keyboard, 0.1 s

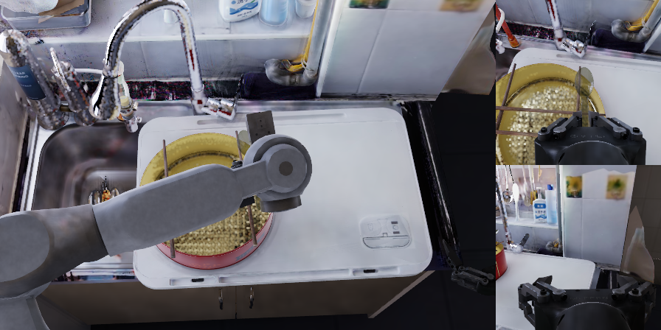R 395 936 346, -28 27 92, 95 -2 30, 102. L 7 951 482, -10 88 46, 98 1 20, 12. Camera 1095, 0 89 46, 100 0 0

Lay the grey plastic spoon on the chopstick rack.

L> a23 f3 s8 k1 e1 x12
